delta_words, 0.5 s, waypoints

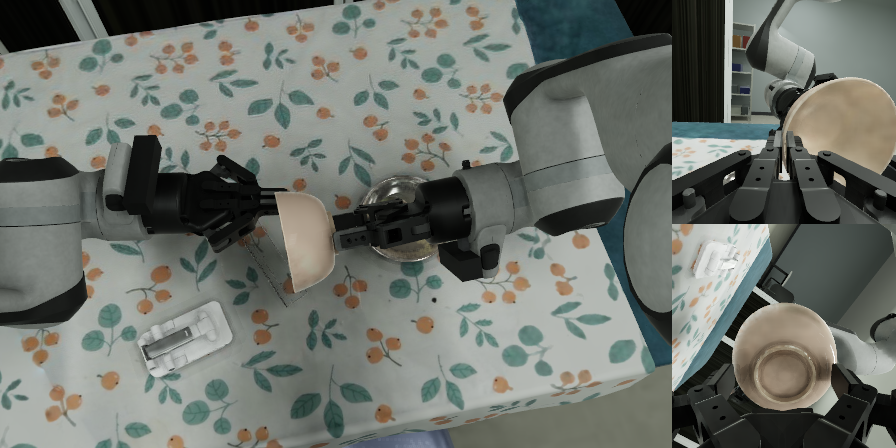R -1 676 289, -98 0 -22, 12 -82 -56, 85. L -72 679 331, 100 -2 1, 1 -8 -100, 4. Camera 866, 0 91 41, 100 0 0

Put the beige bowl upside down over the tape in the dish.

R left 3 near 1 tipaway 1 close 54 L left 1 tipaway 0 close 4
